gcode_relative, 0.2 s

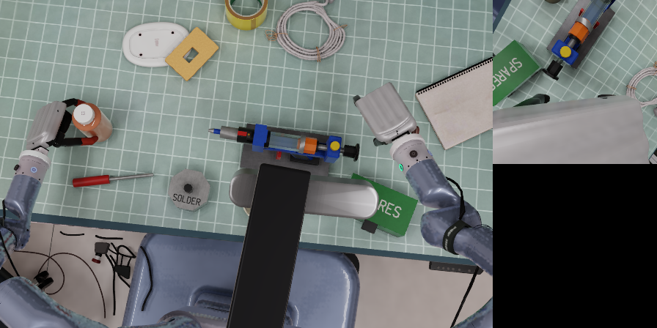R 473 -194 201, 3 20 -98, 82 55 14, 69, tips -14 49 150, -28 131 147, -27 76 81, -46 82 80, -64 89 75. L 428 392 75, 34 -84 -42, 93 37 0, 62, tips 14 53 146, 28 130 144, 26 80 79, 43 82 74, 61 89 69. Camera 141 7 1386, 18 2 -98, 13 -99 0

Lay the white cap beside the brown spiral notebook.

T1 G91 G1 X-2.3 Y17.3 Z4.4 A-0.3 B-0.5 C-1.0 S66.8
T2 G91 G1 X-0.7 Y-1.2 Z11.7 A0.0 B0.2 C-0.1 S17.9
